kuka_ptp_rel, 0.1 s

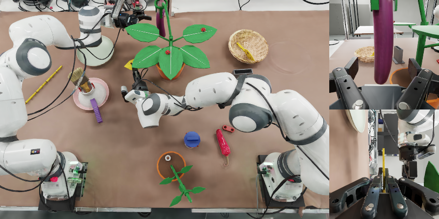R joints 52 61 20 -78 -134 108 49, 497 188 140, 96 28 -1, 1 0 100, 4. L joints 7 61 -33 -69 -66 107 124, 676 105 238, -17 -99 0, -99 17 0, 75. Camera -84 17 1053, 35 1 -94, 0 -100 -1

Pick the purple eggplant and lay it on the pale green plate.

R: PTP_REL {A1 -0.59, A2 -2.35, A3 0.81, A4 -3.73, A5 1.50, A6 -0.84, A7 0.98}
R: GRIP(0.3)
L: PTP_REL {A1 -0.66, A2 0.41, A3 0.06, A4 0.78, A5 0.15, A6 -0.02, A7 -0.34}
L: GRIP(75.0)
